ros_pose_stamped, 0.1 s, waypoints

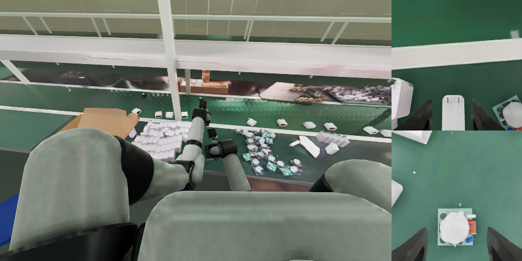R 471 -26 67, 54 13 -83, 23 -97 0, 49. L 670 20 114, 66 -13 -74, -19 -98 0, 33. Base. Camera 62 59 651, 70 0 -72, 1 -100 0
right_pose: {position: {x: 0.4715, y: -0.0259, z: 0.0669}, orientation: {x: -0.951, y: -0.111, z: -0.286, w: 0.033}}
right_gripper: {position: 0.0493}
left_pose: {position: {x: 0.6695, y: 0.0204, z: 0.1135}, orientation: {x: 0.928, y: -0.088, z: 0.362, w: 0.033}}
left_gripper: {position: 0.0325}
base: {forward: 0.0000, left: 0.0000, turn_left: 0.000}

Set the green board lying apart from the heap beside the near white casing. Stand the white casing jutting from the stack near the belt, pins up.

right_pose: {position: {x: 0.4602, y: -0.0310, z: 0.0833}, orientation: {x: -0.942, y: -0.110, z: -0.314, w: 0.037}}
right_gripper: {position: 0.0499}
left_pose: {position: {x: 0.6480, y: 0.0281, z: 0.1262}, orientation: {x: 0.929, y: -0.086, z: 0.357, w: 0.031}}
left_gripper: {position: 0.0337}
base: {forward: -0.0001, left: 0.0000, turn_left: 0.000}
